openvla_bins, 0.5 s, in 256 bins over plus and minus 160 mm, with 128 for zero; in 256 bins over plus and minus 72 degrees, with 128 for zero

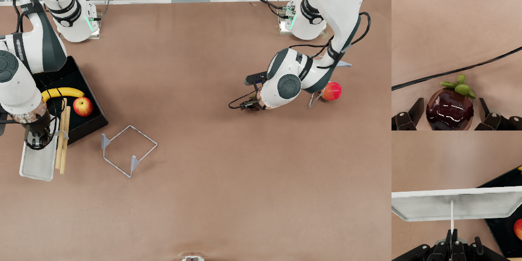R -468 22 855, -20 44 87, -11 -90 43, 4. L 243 -108 1126, -7 5 100, 96 -25 8, 80. Camera 1044, -1 -34 -94

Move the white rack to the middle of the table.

228 94 135 130 155 121 0 128 128 128 128 128 128 228
